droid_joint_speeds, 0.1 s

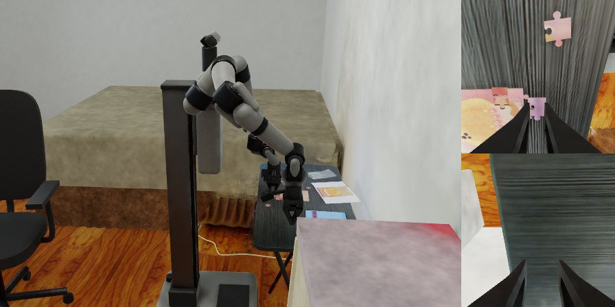R joints -51 74 -76 -95 -79 -46 -18, 346 -364 81, 1 0 -100, 5 100 0, 28. L joints -20 21 -85 -114 -69 84 -84, 292 -35 31, -2 0 -100, -100 5 2, 13. Torso joints 649. Base. Camera 210 -1732 822, -5 94 -34, 100 6 0

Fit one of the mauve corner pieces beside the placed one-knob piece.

[0.00, 0.00, 0.00, 0.00, 0.00, 0.00, 0.00, 0.70, 0.11, 0.00, 0.08, 0.06, 0.00, -0.09, 0.09, 1.00, 0.000, 0.000, 0.000, 0.00]
